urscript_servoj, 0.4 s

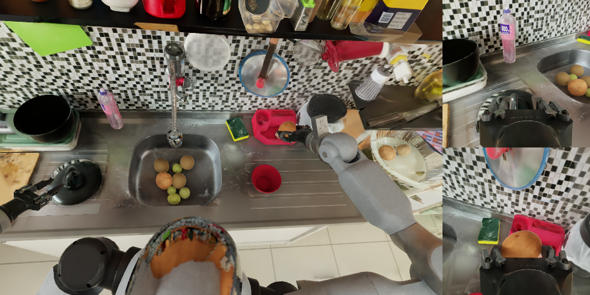R joints 51 30 -87 102 100 -40 4, 614 -214 315, 63 34 -70, 55 -83 8, 69. L joints 149 -70 -109 -115 -52 16 55, 202 536 236, 83 -17 -53, -20 -98 0, 40. Camera -2 -3 1113, 50 2 -87, 23 -97 11
servoj([0.8903, 0.5178, -1.5227, 1.7814, 1.7417, -0.7009, 0.0663]) # right
rq_move(83) # right
servoj([2.6004, -1.2139, -1.8994, -2.0123, -0.9147, 0.2851, 0.9558]) # left
rq_move(154) # left

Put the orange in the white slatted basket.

servoj([0.9955, 0.4202, -1.5395, 1.7729, 1.8411, -0.6943, 0.3102]) # right
rq_move(182) # right
rq_move(155) # left
